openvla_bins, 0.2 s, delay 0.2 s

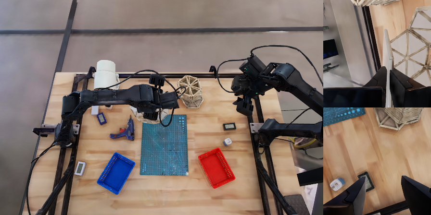R 315 -36 933, -33 30 89, 30 -86 40, 39. L -25 -61 967, 11 -28 95, -18 94 30, 3. Camera 1054, 0 -42 -91

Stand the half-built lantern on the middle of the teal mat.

129 129 127 128 128 128 129 135 146 120 128 133 137 0
